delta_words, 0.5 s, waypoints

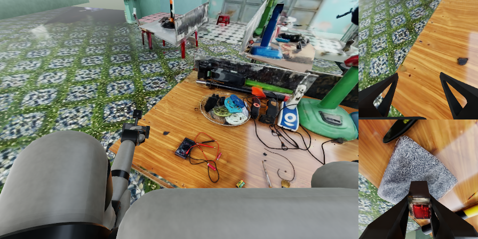R 552 691 59, 0 100 1, 85 -1 52, 35. L -232 618 522, -15 66 74, 98 21 1, 89. Base. Camera 739, 0 72 70, 100 0 0

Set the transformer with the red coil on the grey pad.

R near 2 tipaway 0 open 23 L right 0 tipaway 0 B500500500
